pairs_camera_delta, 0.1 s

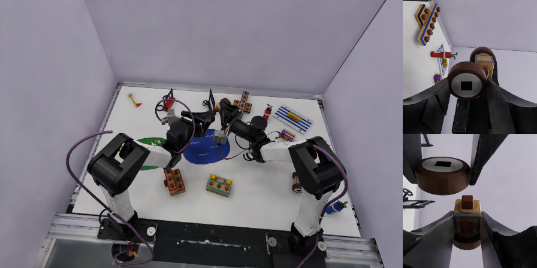R 81 -105 885, -79 -54 30, 5 -54 -84, 31. L 27 -66 884, 45 -69 57, 7 -61 -79, 51. Camera 882, 3 -56 -83

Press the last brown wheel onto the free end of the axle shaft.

R: position x=+0 y=+1 z=+2 rotation rx=-0.1 ry=+0.0 rz=+0.0 grip=-31 | L: position x=+6 y=-14 z=-16 rotation rx=+3.1 ry=+2.0 rz=-0.7 grip=-41
